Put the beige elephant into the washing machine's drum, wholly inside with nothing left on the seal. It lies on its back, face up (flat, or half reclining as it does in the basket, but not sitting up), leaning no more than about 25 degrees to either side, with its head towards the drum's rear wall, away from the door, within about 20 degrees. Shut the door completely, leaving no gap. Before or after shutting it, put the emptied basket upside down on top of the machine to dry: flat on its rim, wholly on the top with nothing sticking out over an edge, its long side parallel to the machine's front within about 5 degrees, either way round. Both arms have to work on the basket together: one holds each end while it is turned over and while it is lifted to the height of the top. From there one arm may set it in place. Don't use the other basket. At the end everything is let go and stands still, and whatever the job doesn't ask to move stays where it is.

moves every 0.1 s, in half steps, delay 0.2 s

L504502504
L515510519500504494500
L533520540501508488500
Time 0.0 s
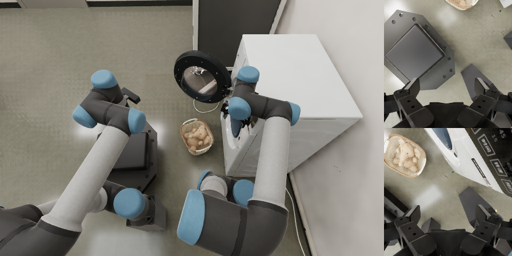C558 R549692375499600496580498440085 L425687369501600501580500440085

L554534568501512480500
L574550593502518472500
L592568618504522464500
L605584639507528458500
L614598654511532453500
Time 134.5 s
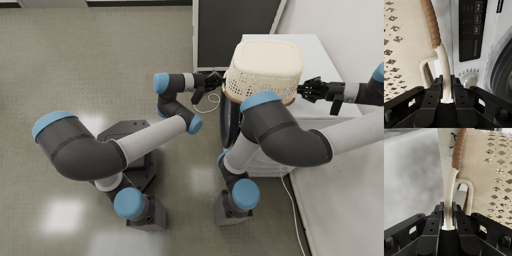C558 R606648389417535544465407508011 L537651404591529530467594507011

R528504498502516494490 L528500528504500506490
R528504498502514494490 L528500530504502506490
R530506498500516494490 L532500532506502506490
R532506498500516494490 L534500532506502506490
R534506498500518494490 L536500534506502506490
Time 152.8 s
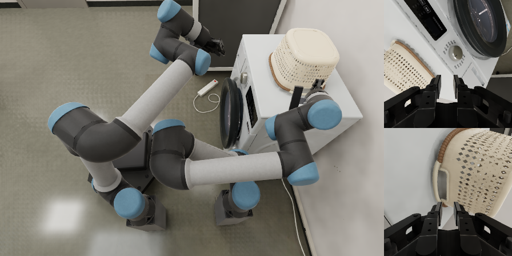C558 R618642379541552575503417556020 L531633429571569517436551557021

hold
hold
hold
hold
hold
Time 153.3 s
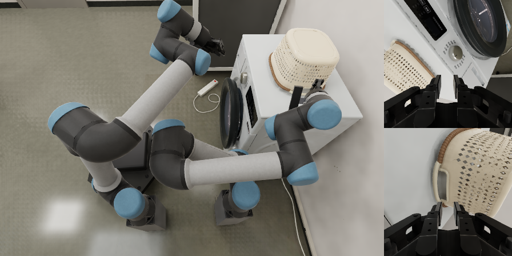C558 R618641379541552575503417556020 L531633429571569517436551557021

hold
hold
hold
hold
hold
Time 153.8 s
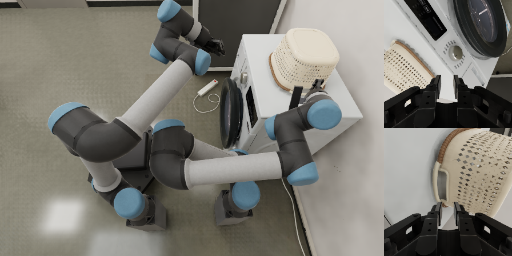C558 R618641379541552575503417556020 L531633429571569517436551557021

done
